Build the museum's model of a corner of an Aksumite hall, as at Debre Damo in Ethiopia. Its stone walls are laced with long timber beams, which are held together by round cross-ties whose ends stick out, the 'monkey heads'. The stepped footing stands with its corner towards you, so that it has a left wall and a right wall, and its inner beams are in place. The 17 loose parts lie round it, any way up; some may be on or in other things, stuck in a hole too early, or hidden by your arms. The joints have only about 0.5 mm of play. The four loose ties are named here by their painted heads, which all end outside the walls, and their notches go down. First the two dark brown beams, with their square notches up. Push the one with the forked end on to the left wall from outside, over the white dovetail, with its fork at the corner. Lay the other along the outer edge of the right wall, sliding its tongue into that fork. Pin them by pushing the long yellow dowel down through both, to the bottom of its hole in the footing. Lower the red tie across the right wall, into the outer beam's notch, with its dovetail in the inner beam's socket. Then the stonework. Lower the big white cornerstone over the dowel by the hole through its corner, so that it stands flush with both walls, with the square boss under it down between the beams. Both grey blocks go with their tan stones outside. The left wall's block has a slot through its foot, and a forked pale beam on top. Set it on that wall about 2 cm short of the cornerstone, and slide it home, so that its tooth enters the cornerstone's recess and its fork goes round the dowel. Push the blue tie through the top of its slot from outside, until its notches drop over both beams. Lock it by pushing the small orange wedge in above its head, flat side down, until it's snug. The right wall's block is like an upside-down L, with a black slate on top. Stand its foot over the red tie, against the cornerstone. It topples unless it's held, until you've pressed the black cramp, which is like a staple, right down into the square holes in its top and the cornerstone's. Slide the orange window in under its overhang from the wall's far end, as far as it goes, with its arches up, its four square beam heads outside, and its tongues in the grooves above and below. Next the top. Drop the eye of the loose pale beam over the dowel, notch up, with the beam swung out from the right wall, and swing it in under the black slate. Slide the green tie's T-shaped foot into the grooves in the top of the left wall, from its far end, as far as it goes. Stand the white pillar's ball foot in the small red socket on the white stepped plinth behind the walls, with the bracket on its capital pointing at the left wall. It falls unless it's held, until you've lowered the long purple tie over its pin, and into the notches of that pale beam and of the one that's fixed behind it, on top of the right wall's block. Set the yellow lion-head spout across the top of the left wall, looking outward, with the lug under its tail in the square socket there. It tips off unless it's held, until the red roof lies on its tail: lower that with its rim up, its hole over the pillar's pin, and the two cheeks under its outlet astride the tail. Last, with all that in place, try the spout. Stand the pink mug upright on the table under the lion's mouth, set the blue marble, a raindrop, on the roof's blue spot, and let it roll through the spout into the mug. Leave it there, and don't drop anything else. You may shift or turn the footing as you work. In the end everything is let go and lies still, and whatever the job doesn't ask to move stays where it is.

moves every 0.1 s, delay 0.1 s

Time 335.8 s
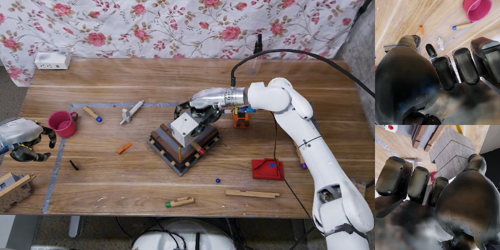C561 R500695360451573453568498427059e589667286 L400692339526597497509500600015e370658222

R490500499499500502490
R494503499
R497506499
R499507500
R498506500
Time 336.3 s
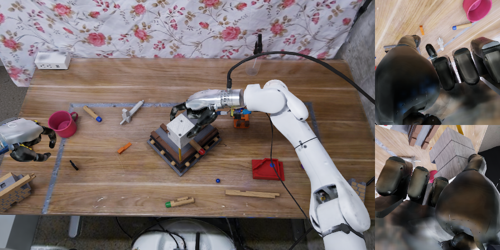C561 R498697359450572452568499427059e588668286 L400692339526597497509500600015e370658222

R498504500
R498503500
R498501501
R498500500
hold
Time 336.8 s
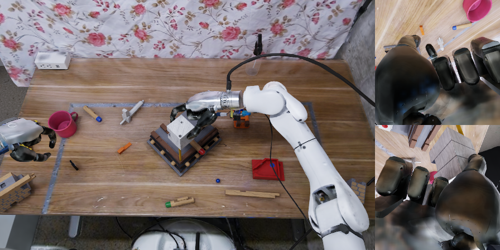C561 R498698359450572452568499427059e587669286 L400692339526597497509500600015e370658222

hold
R498503500
R497505499501500500490
R498504499
R499502499
hold
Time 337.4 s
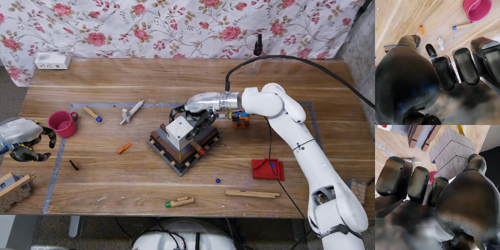C561 R497699359449572453568499427059e587669286 L400692339526597497509500600015e370658222

hold
R500501500
R500503500
R501504500
R501505500
R500505500
R499505500
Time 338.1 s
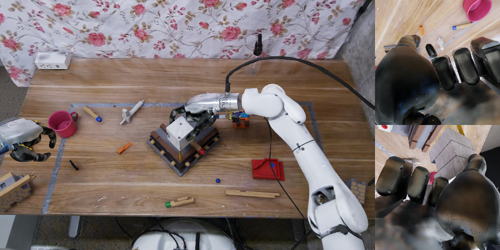C561 R497701359450572453568500427059e587670285 L400692339526597497509500600015e370658222

R499503500
hold
hold
hold
R500503500
R500505500
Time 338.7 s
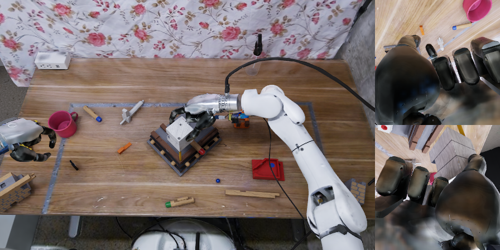C561 R497702359449572453568500427059e587670285 L400692339526597497509500600015e370658222

R501507500
R500507499
R500508500
R500508500
R501507500
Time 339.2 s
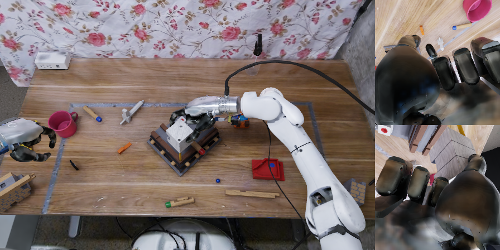C561 R497705359450572453568500427059e586671285 L400692339526597497509500600015e370658222

R501507500
R500507500
R500507500
R500507499
R500507500
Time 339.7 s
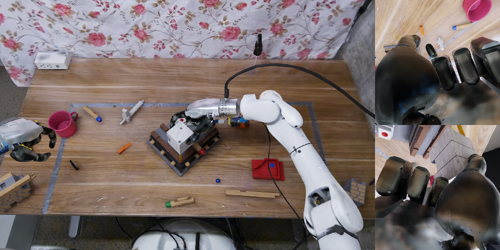C561 R497708359449572453568500427059e585671285 L400692339526597497509500600015e370658222

R500505500
R500503500
hold
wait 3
R500503500
R500505500
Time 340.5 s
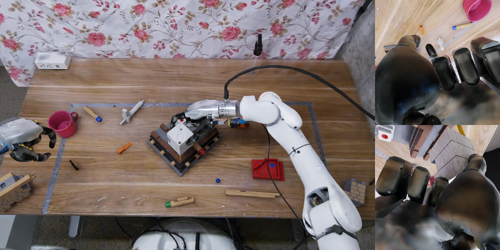C561 R497710359449572453568500427059e585672285 L400692339526597497509500600015e370658222

R500506500
R501507500
R501507500
R500507500
R500507499
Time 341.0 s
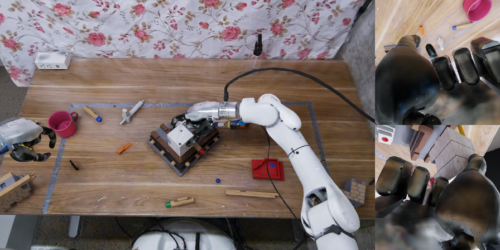C561 R497713359449572453568500427059e584672285 L400692339526597497509500600015e370658222

R500507499
R500507500
R500507500
R500507500
R500506500
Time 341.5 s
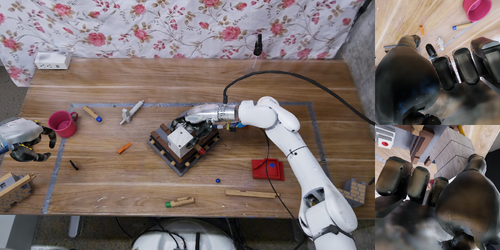C561 R497716359450572453568500427059e583673285 L400692339526597497509500600015e370658222

R500504500
hold
hold
hold
R500503500
R500505500
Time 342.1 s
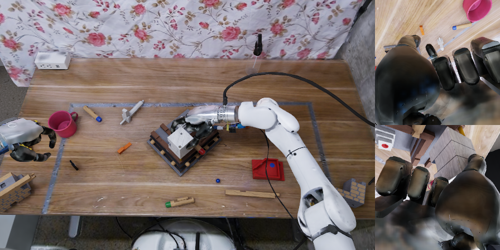C561 R497717359449572453568500427059e582673286 L400692339526597497509500600015e370658222

R500506500
R500507500
R500507500
R500507500
R500507500
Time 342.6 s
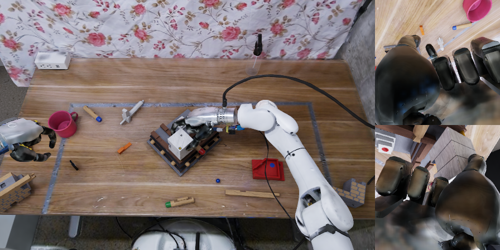C561 R497721359449572453568500427059e581674286 L400692339526597497509500600015e370658222

R500507500
R500506500
R500506500
R500504500
hold
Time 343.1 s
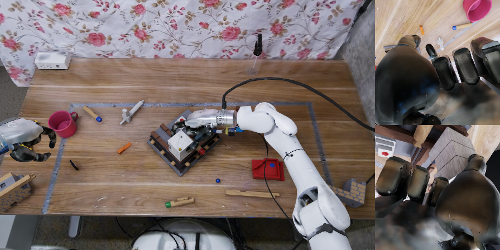C561 R497724359449572453568500426059e579674286 L400692339526597497509500600015e370658222

hold
hold
R500502500
R500504500
R500505500
R500505501
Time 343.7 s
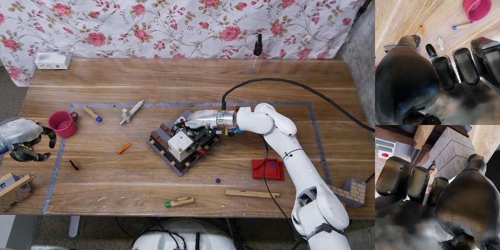C561 R497725359449572453568500427059e579674287 L400692339526597497509500600015e370658222

R500505501
R500504501501500500490
R500502500
R501502500
R501502500
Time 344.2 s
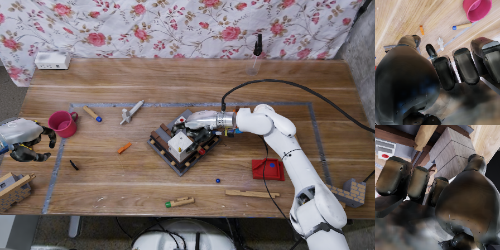C561 R497726359449573453568501427059e578674287 L400692339526597497509500600015e370658222

R501502500
R501502500
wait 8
R500501500500500499517
R500501500500500499517
R501501500499500500515
hold
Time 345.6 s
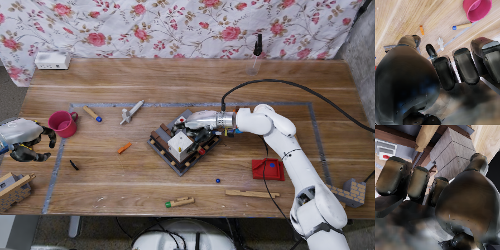C561 R497726359450573453568500427068e578674287 L400692339526597497509500600016e370658222

R501496501
R502492503
R504487505
R506485507
R508482508
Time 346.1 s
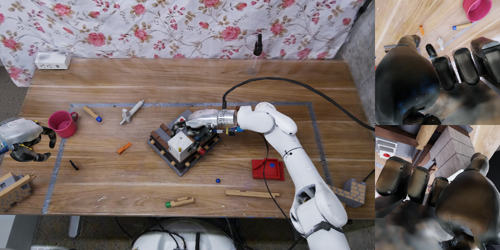C561 R498723360450572453568500427068e578673288 L400692339526597497509500600016e370658222

R508480509
R506487506
R502494503
R501499501
hold
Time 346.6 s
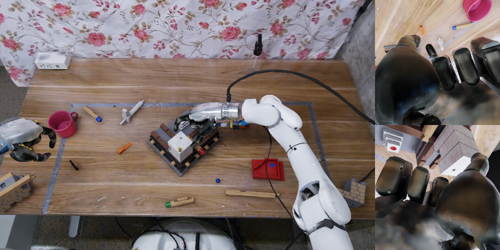C561 R500718362450573453568500427068e579670289 L400692339526597497509500600016e370658222

hold
hold
hold
hold
R511489500505501499500 L495503498499497501540
R522479500510503499500 L491506497499494502540
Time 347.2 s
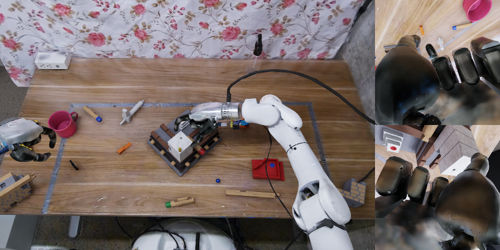C561 R501717362450574454568501427068e583671286 L400692340525597498508500600034e370658221

R525477500510503499500 L491507496499494502539
R526483496508508502500 L489511493498493502521
R529485496508514505500 L486512492498491503510
R535492494508517505500 L482515490498490503500
R533495494507517504500 L479517489498491503500
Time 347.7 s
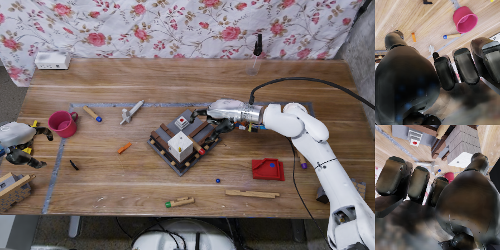C561 R516707363440577477552516416068e601673269 L393695338520598501493501600071e371662216

R534498493507518502500 L477518488498491502500
R535499494507519501500 L476518488498490502500
R535499491506518498500 L476518488498491502500
R536499490506517496500 L477518489498492502500
R523499492504510497500 L485513492498494502500
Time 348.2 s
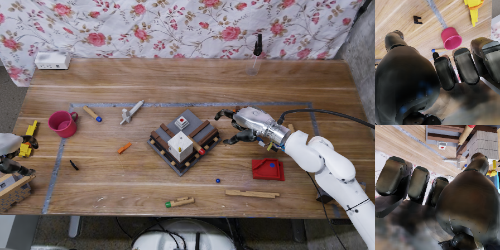C561 R534705361437577508523527407068e616670245 L380702334515599502478502598071e373665210

R522499490503509495500 L486512492498494502500
R528495491505513494500 L482513491499494502500
R522495491504510495500e507492472 L485512491499495501500
R519495487503509493500e503501471 L484513491498494501500
R527490488504513491500 L479514491498493502500
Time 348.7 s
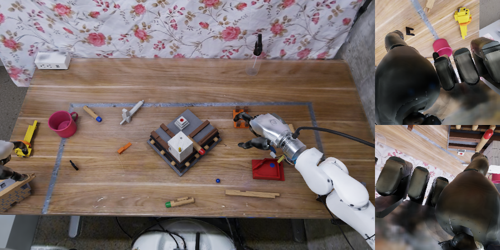C561 R546704358447582523508531405068e622663231 L373706332512599502469502595071e375667206

R519489491504509493500 L485512492498495502500
R516487488503507491500e499505479 L484513491498494502500
R523483487503510487500e498509477 L479515490499493502500
R514484491503507492500 L486512492499495501500
R512482490503506491500 L486513491498495501500
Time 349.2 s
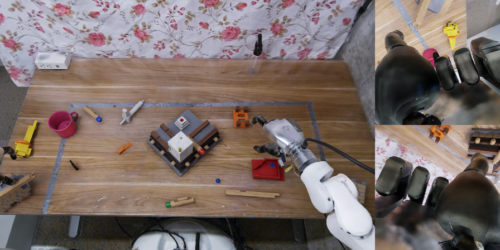C561 R557697353467588535499536407068e622663220 L364711330508600502459501591071e376668203

R520480487502508487500 L482514491498494502500
R513481489502505490500 L485513491498495501500
R517488491500501496500e497507485 L488513492498495501500
R528493491498499498500e495513478 L486513492499495501500
R539491492498500499500 L485514492499495501500
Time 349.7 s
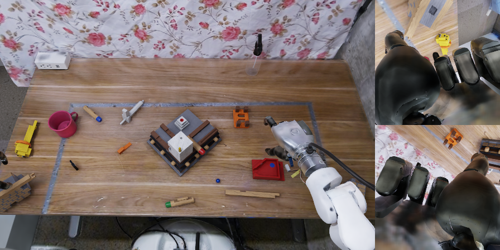C561 R566691347481592535498536407068e622663214 L356715327505600502451501587071e377669202

R528492496 L489511493498496501500
R528495495497500500500 L490511493498496501500
R531498492494498500500 L488512492498496501500
R541496492493499500500 L486513492498495501500
R530496496495500500500 L489511493499496501500e503505498
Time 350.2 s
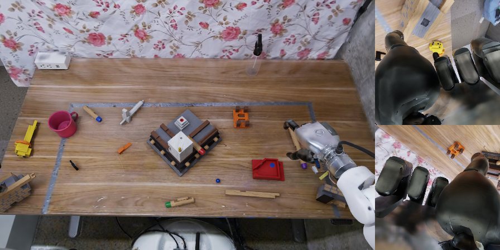C561 R581690343480594527501528404068e621664209 L350719325503600501445501583071e378670201

R526498496493499501500 L491512494499497501500e504505498
R523502494491497501500 L492512495
R525500497492498500500 L491509498500498501500
R520500498493498500500 L492508498
R513499499496499500500 L496505499500498500500
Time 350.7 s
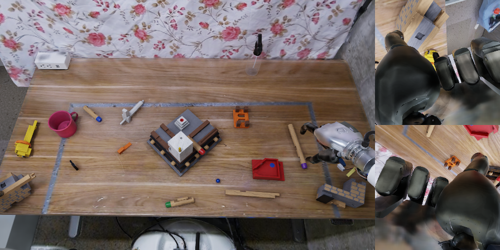C561 R591690340477596513504514401068e623660211 L346724323501600500442500581071e378671200

R509501500495499501500 L495505499
R505503499494498501500 L494506499500498500500
R505503500494498500500 L494507499
R505504499495498500500 L495506499
R504504499495498500500e501498511 L495505499500499501500
